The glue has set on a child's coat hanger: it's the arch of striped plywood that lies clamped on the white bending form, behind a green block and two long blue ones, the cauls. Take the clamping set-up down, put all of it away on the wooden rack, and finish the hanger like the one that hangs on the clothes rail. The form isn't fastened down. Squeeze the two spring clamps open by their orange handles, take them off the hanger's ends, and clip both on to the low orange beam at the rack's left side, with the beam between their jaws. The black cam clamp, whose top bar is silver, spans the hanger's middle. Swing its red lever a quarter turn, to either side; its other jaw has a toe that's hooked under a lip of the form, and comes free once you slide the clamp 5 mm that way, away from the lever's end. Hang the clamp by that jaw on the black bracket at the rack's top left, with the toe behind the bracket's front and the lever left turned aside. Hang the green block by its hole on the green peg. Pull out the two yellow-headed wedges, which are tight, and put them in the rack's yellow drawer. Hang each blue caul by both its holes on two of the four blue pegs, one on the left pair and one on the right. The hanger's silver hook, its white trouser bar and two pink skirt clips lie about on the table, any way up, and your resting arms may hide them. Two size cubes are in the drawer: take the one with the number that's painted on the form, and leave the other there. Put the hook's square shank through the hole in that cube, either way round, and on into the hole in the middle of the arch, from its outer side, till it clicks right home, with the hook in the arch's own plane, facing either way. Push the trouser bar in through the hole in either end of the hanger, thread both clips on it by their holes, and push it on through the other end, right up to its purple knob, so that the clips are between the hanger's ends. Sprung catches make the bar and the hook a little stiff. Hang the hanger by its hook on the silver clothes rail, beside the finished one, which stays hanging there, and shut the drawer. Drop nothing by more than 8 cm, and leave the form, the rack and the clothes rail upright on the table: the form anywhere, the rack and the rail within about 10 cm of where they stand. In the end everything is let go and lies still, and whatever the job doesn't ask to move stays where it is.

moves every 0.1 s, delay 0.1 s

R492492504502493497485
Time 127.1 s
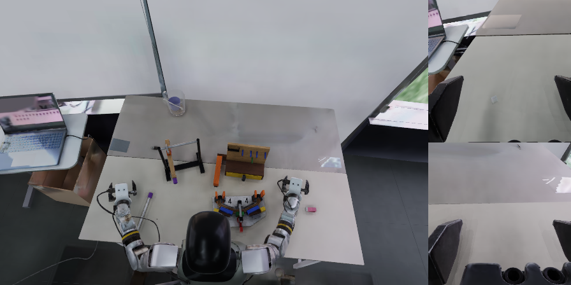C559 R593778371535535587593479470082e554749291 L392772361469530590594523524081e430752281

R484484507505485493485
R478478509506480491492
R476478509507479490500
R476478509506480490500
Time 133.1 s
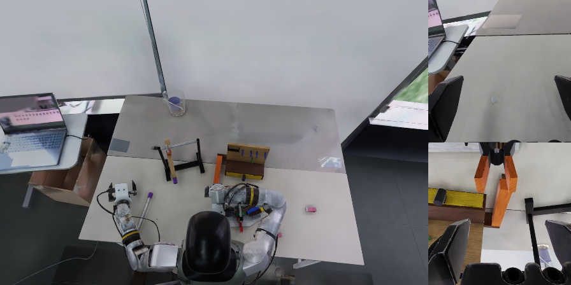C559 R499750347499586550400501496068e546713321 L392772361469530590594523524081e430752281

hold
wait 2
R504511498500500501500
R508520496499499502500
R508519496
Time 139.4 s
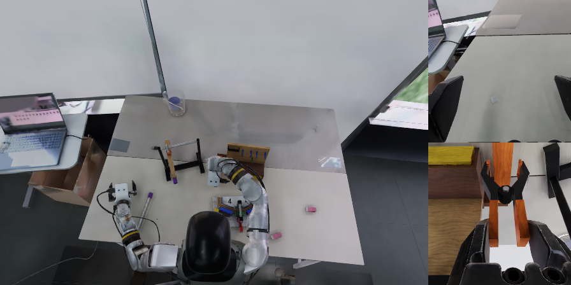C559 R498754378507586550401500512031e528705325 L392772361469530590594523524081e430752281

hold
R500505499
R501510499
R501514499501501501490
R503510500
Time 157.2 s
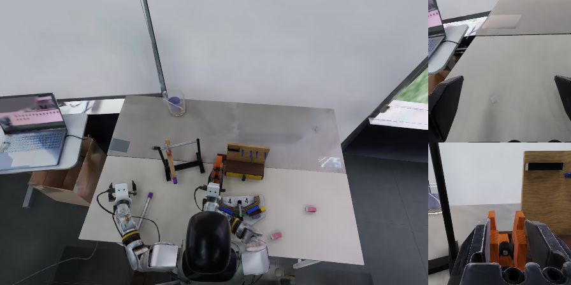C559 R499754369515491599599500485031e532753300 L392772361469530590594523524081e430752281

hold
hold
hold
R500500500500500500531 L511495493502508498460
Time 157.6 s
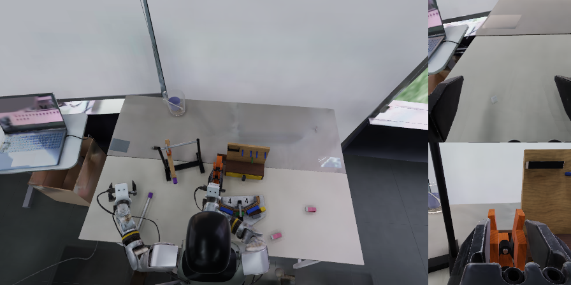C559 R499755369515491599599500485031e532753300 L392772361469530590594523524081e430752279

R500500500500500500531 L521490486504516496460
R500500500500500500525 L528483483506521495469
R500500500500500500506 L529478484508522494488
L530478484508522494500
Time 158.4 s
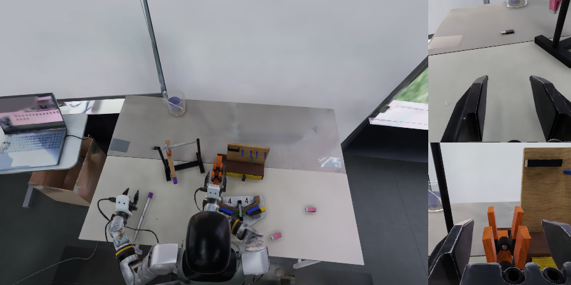C559 R501756365515492599599499485061e535754298 L410765350517521596597510480036e429750268

R517491479 L516488488505513497500
R528488488e526500482 L516490489504513497500
R537487493e531497481 L516492488504513497500
R527488497 L510494491503509498500
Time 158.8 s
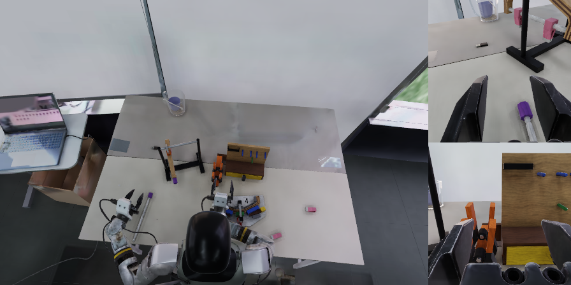C559 R510754358514493599599499486061e544754291 L417761346535515593593508464036e428749266

R527488497 L510494492503509499500
R533493494 L512495491503510499500
R541493492 L515495490504512498500
R528493495 L511497492503509498500
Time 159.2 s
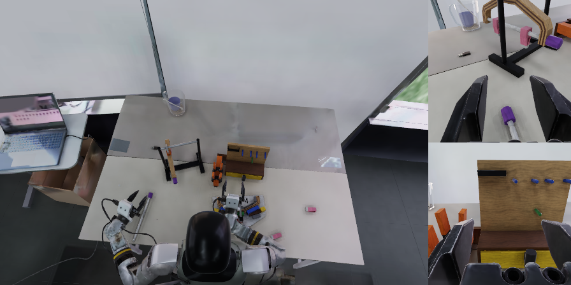C559 R521751356514492599599498486061e553751286 L422759344546511588588509453036e428749266

R528494495 L512497493503510499500
R533495493 L514497493503511499500
R541496491 L517497492503513499500
R529495494 L512498493502510499500
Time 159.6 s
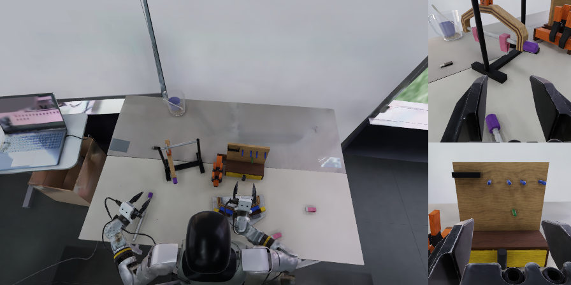C559 R532750353514492599599499486061e561745280 L428758341558507581580510441036e428749267

R530495494 L512498494502510499500
R535495493 L514499494503511499500
R543496491 L516499493504513500500
R531495495e509485485 L511499494503510500500
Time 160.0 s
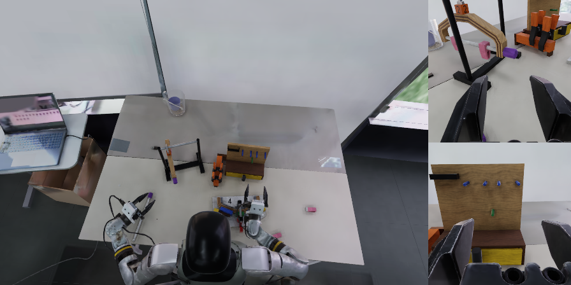C559 R543750350513493599599500486061e567739275 L433757340569504572571512431036e427749269

R532495495501502500500e508485486 L512500494502510499500e494495502
R537495494 L514499493502511500500e493494502
R545495492 L517499492503513500500
R534495494 L513500494503509499500
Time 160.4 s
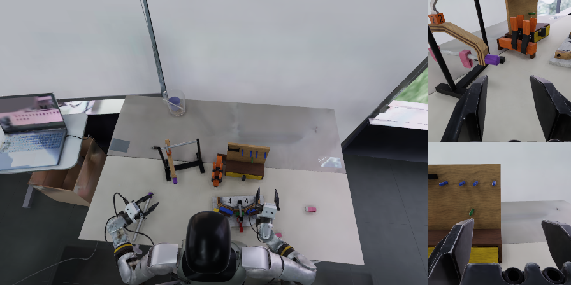C559 R554749347514493599599499486061e570733270 L438757337579503562560515422036e426748270

R534494494 L512499495503509500500
R538495493 L514499494503511500500e494495505
R546495491 L517499493503513500500e492493506
R536495494 L512500494502509500500
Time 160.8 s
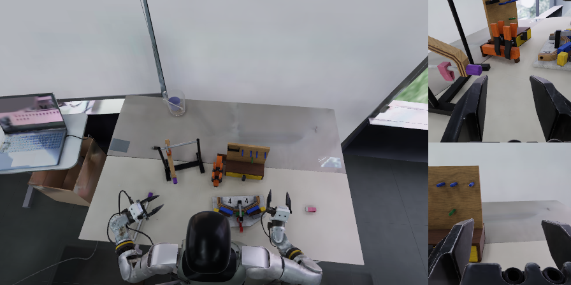C559 R565749344513493599599500487061e571728268 L444757336587502550549519415036e425748273

R522495498 L517500493503512500500
R511496500 L522499492504517502500
R508497500 L527498490506520503500
R507497500 L528500488505521505500e493493513
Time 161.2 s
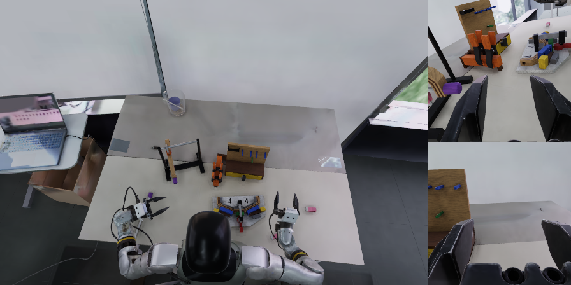C559 R569748343514492599599501486061e572726267 L452756333595502530528526408036e424746277

R507498500 L529500488506521506500e492491513
R507498500 L529500488506521505500
R505498500 L530499489507520504500
R503499500 L529500488506520507500
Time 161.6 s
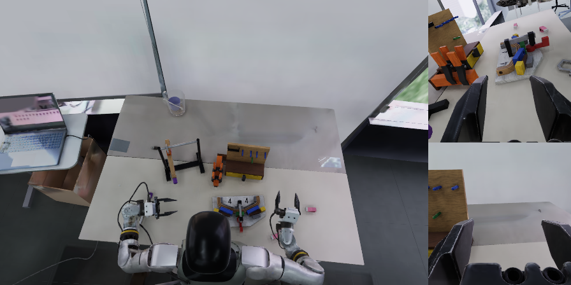C559 R571748343515492599599500485061e572725267 L462755329599507508505535406036e423745281

L529501488506521508500
L528501488506520509500e495490519
L528501488507520510500e495488520
L529501487507519510500
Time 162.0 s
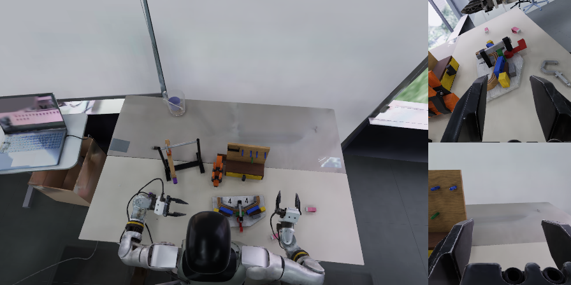C559 R571748343515492598599500485061e572725267 L472755325597519484478542412036e423743288

L530501488507519510500
L529501489507518511500
L529501490507517512500e502488525
L529501489507516512500e503485527
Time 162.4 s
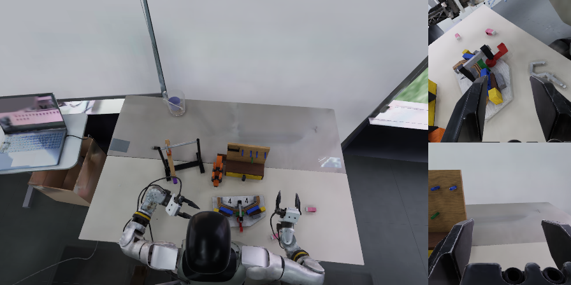C559 R571748343515492598599500485061e572725267 L483754321588534465453547425036e423740296

L528502488507516513500
L529503489506516513500
L528503492507515514500
L528504493508515514500e520485533
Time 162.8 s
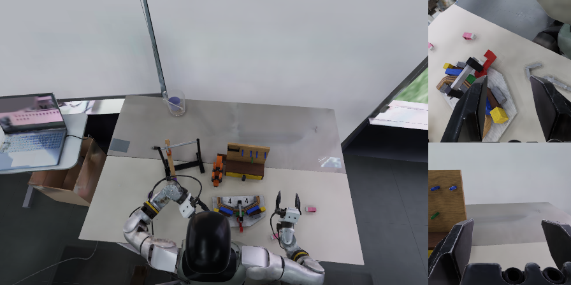C559 R571748343515492598599500485061e572725267 L493754317572551453431545443036e428736306

L527506494509514515500e523482534
L528508495509513516500
L529510496508512516500
L527510500509510517500
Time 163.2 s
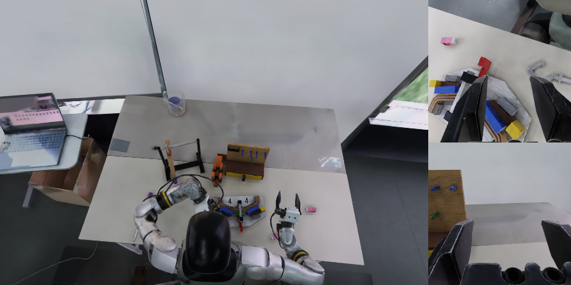C559 R571748343515492598599500485061e572725267 L503756314552569449415537464036e438730318

L527511504510509517500e541477526
L527512506511508518500e545472522
L527514507511508518500
L527514505510507517500
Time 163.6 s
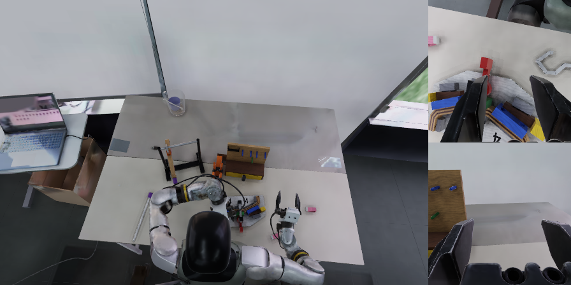C559 R571748343515492598599500485061e572725267 L513760314529584454404523482036e453724325

L517509507508504511500
L514506509507503510500e529481501
L515504508507503509500e530479499
L518503503506504508500
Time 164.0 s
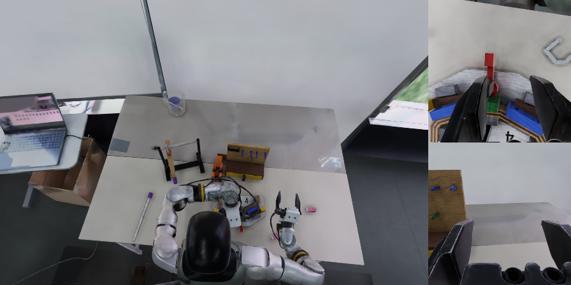C559 R571748343515492598599500485061e572725267 L519763315513592462401510492036e465719326

L513504504504502506500
L510504504503501504500
L508504504503501503500e516489496
L508504503503501503500e515488496
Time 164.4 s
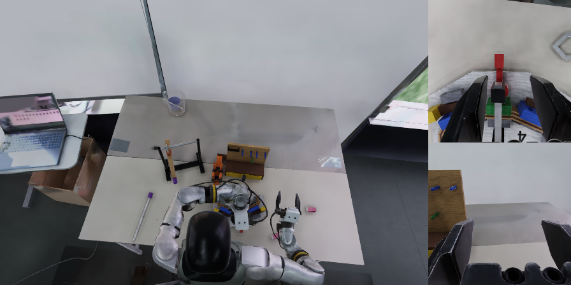C559 R571748343515492598599500485061e572725267 L522765315505594466400504496036e474716324

L508504501502501503500
L508505500502500502500
L507502503
L505500504
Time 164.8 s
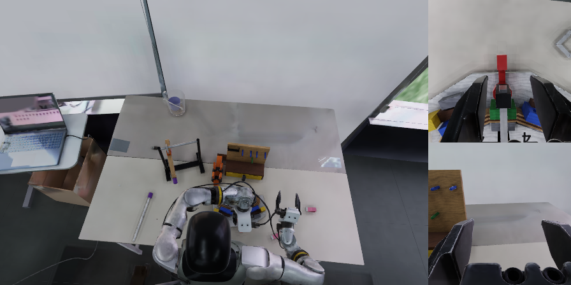C559 R571748343515492598599500485061e572725267 L523768315501594467400500498036e478714323

L504498504
L504498503e504494498
L504497503
L504497501
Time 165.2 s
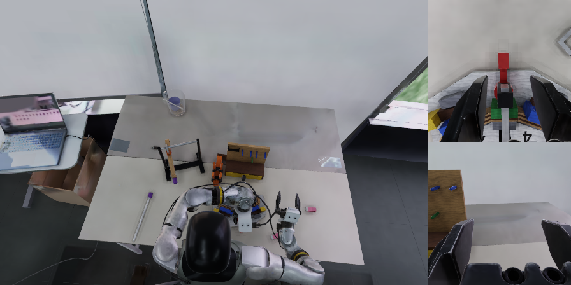C559 R571748343515492598599500485061e572725267 L524768315501595469400500498036e478714323

L503498501
L502499501
L502499501
hold
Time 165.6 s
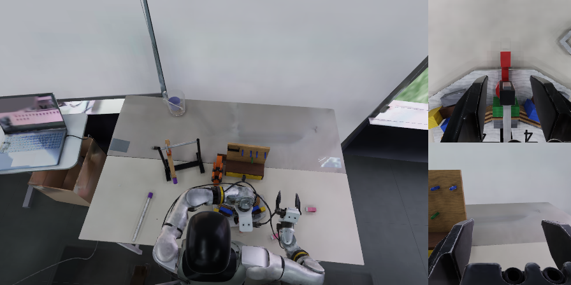C559 R571748343515492598599500485061e572725267 L524767316502595468400501497036e479713323

hold
hold
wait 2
L500510497
L501519494501500500500
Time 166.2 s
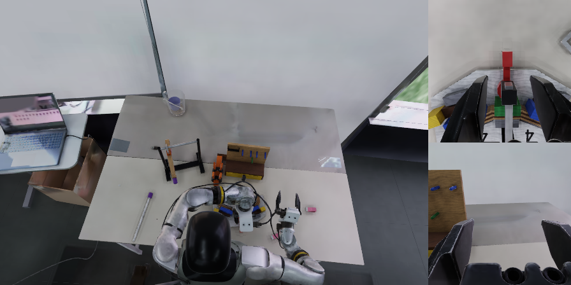C559 R571748343515492598599500485061e572725267 L525768315502595468400501497036e479714322

L501518495
L500517497502499500500
L500516497
L499516497
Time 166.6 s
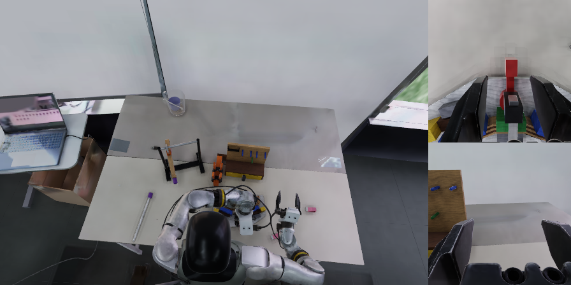C559 R571748343515492598599500485061e572725267 L525774313503595469400502496036e480716322

L499511498
L499509499
L500509499
L500510498
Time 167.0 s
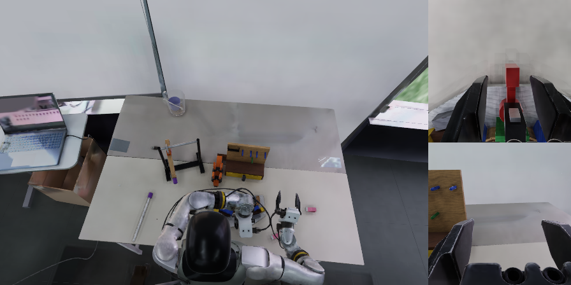C559 R571748343515492598599500485061e572725267 L526777312503595469400502497036e480719321

L499510498
L499509498
L499508499
L499505500
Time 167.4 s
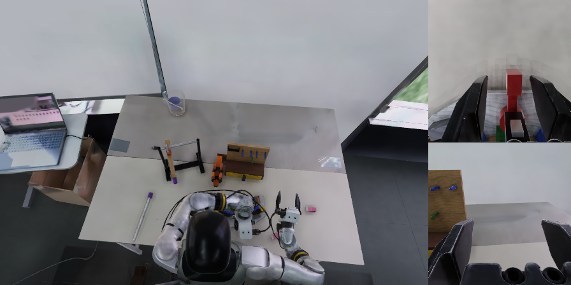C559 R571748343515492598599500485061e572725267 L526780311503595469400502497036e481720321

L499503500
L499502499
L499502500
L499502500
hold
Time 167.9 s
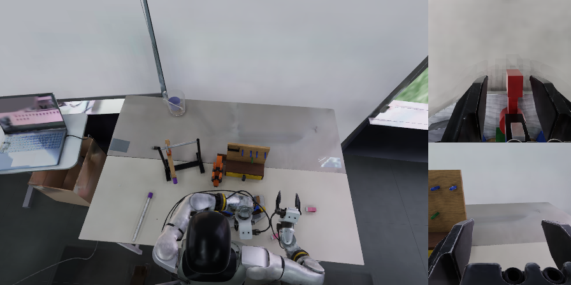C559 R571748343515492598599500485061e572725267 L526780312503595469400502496036e481720321

hold
hold
L499500499500500500464
L500500500500500500464
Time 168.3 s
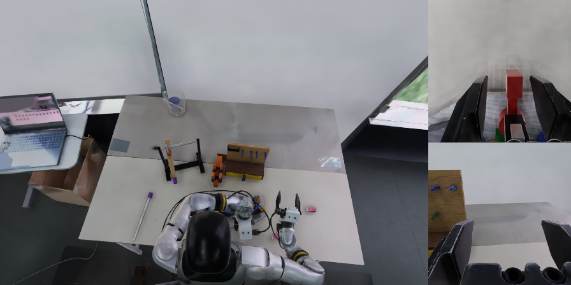C559 R571748343515492598599500485061e572725267 L525780312503595470400502496021e481720321

L500500500500500500479
L500500501501500500489
L500500500500500499489
L500500500500500499489
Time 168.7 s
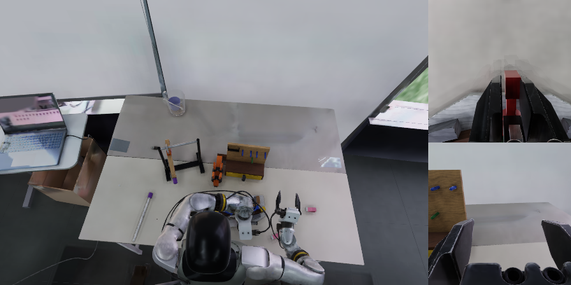C559 R571748343515492598599500485061e572725267 L525780311503595470400502497012e481720321

L503500501500492500490
L506500502500484500490
L508500502500478500490
L509499503500476499490
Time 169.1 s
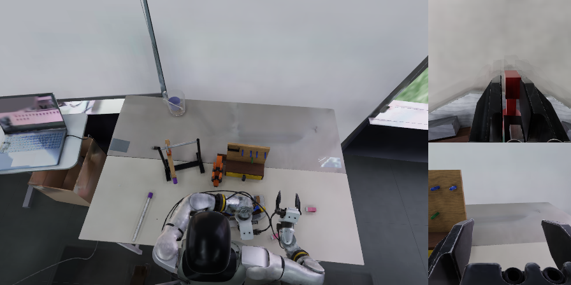C559 R571748343515492598599500485061e572725267 L526780312506595470401502484012e480720321

L509499503500476499490
L508499504500476499490
L508499505499476499490
L508499505499476499490
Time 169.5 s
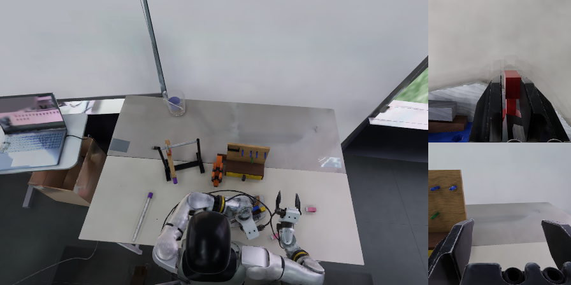C559 R571748343515492598599500485061e572725267 L529780313515595474410503457012e479720321

L507500505499476500490
L507500506500476500490
L506500506500476499490
L506499506500476499490
